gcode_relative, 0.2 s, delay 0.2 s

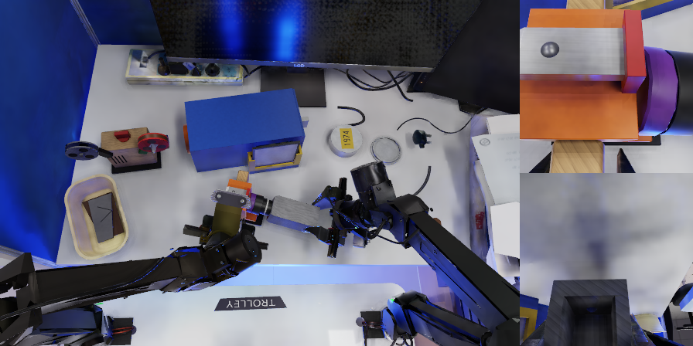R 212 -136 64, 13 61 -78, -97 25 3, 46. L 213 29 53, 67 -18 -72, -25 -97 1, 37. Camera 7 -2 856, 37 -3 -93, -2 -100 3

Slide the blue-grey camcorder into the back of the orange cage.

T1 G91 G1 X4.7 Y-2.1 Z3.4 A-2.9 B0.4 C0.9 S1.4
T2 G91 G1 X0.5 Y0.5 Z-0.2 A0.2 B0.0 C0.2 S38.9
